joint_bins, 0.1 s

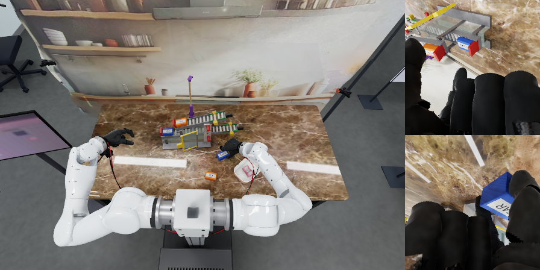R joints -70 -43 51 -86 -60 -34 7, 449 -170 67, -25 41 -88, -87 -49 2, 39, tips 1 -115 211, 10 -171 196, -24 -127 100, -12 -128 91, 9 -120 81. L joints 114 -35 -122 -106 -7 2 -46, 399 356 269, 2 -89 -46, 88 24 -41, 52, tips -39 112 206, -24 173 201, -28 125 101, -16 123 93, 2 118 87. Camera -164 -33 1264, 53 1 -85, 3 -100 0

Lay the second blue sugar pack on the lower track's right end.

128 134 134 127 138 128 130 81 128 128 128 128 128 128 128 128 128 128 128 128 128 128 128 128 128 128 128 128 128 128 130 128 128 128 128 128 128 128 128 128 128 128 128 128 128 128
